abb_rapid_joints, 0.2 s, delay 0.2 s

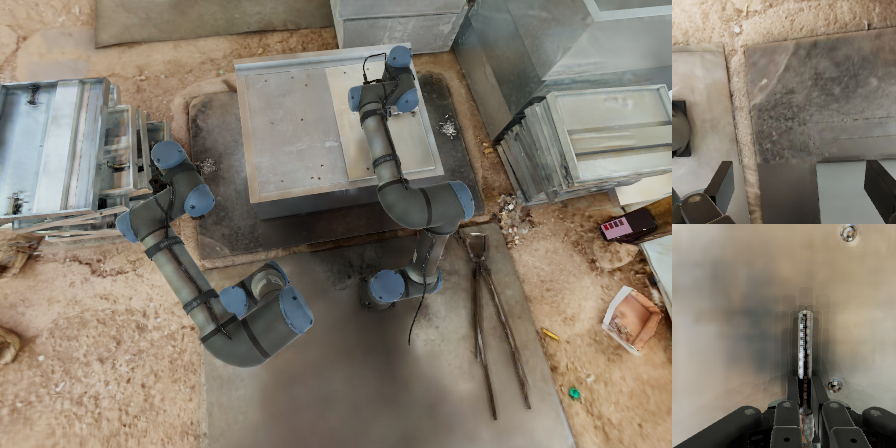R joints -84 -113 -68 -87 91 -89, 681 -346 296, 5 1 -100, 100 7 5, 11. L joints -60 -65 -105 -100 95 -60, 323 338 354, -5 7 -100, 100 -2 -5, 86. Camera -110 -13 1374, 30 -9 -95, -11 -99 5
T_ROB_R: MoveAbsJ [-84.3,-112.8,-67.8,-86.6,90.7,-89.3], vmax, fine, tool0;
T_ROB_R: g_MoveTo 11.2;
T_ROB_L: MoveAbsJ [-59.9,-65.3,-105.2,-99.8,95.1,-59.6], vmax, fine, tool0;
T_ROB_L: g_MoveTo 86.1;

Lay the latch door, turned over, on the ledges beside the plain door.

T_ROB_R: MoveAbsJ [-84.2,-112.9,-69.0,-85.1,90.8,-89.2], vmax, fine, tool0;
T_ROB_R: g_MoveTo 0.0;
T_ROB_L: g_MoveTo 86.4;
